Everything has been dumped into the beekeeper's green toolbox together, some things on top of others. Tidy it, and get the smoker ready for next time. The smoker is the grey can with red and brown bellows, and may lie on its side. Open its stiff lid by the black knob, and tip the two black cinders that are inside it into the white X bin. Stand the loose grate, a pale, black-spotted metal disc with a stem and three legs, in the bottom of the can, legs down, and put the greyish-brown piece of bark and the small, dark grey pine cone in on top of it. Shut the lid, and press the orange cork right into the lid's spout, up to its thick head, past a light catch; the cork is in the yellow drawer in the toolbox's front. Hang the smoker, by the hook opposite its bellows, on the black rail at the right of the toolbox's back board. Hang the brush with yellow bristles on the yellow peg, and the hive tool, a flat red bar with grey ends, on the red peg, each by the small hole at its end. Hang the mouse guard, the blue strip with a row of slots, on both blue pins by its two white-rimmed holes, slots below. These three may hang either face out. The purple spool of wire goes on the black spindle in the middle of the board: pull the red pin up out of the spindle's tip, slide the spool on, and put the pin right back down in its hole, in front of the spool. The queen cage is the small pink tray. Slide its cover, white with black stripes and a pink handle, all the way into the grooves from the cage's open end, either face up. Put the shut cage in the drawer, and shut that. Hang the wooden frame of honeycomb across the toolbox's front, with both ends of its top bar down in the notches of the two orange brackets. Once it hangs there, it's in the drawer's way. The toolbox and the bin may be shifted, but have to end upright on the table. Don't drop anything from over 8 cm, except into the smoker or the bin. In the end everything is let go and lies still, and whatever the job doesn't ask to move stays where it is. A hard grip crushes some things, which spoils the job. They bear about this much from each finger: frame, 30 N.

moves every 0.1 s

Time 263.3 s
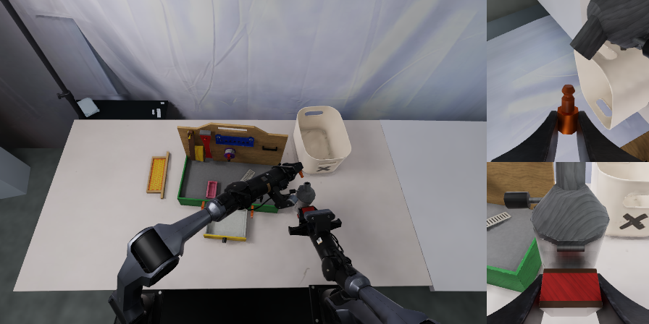C561 R552711324485550585599501517040 L543682349580527553457588520017

L509483503522513502490
L508484501523513503490
L508485499523513503490
L508485498523513503490
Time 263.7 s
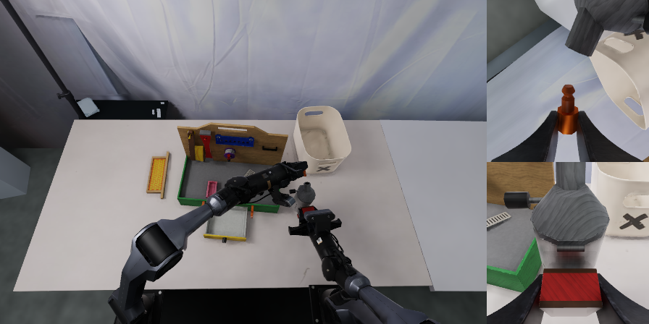C561 R552711324485550585599501517040 L547680349587520546458578546017

L507486497523513502490
L506487496523513502490
L505489494521513502490
L504491493519512502490
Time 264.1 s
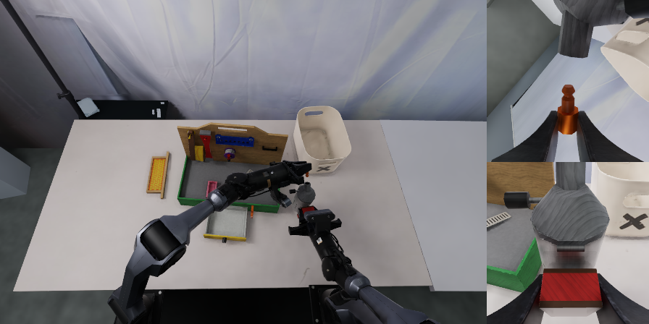C561 R552711324485550585599501517040 L549679348592514536463564567017

L502495492514508501490
L501497493509505500490
L500499494506503499490
L500500495503502499490
